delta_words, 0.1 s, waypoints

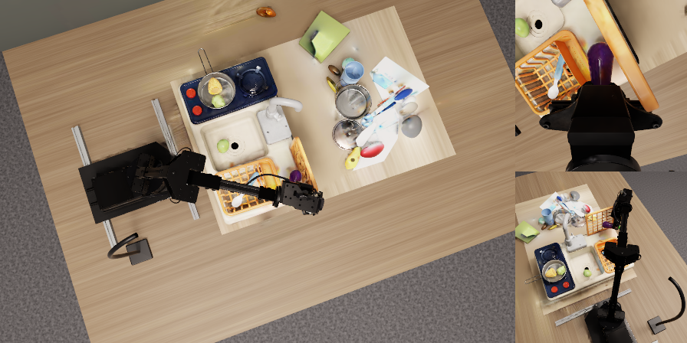R 99 1063 72, -16 97 20, 96 20 -19, 18. Camera 1243, 1 99 12, 100 -1 0

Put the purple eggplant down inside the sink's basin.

R left 5 up 92 away 13 cw 1 tipright 1 close 7
